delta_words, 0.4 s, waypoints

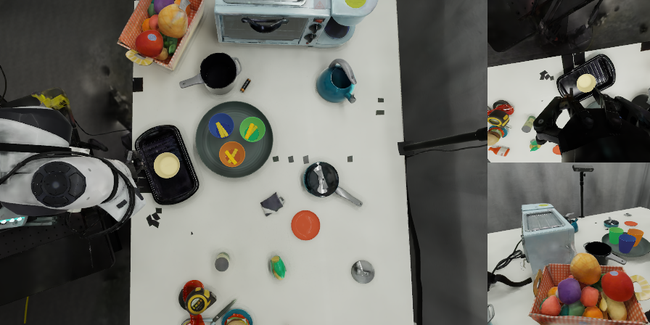R -274 759 13, -1 100 5, 13 -5 99, 50. Camera 938, 0 100 7, 100 0 0

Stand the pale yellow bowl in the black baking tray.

R left 15 up 8 near 5 tipnear 3 cw 2 close 1
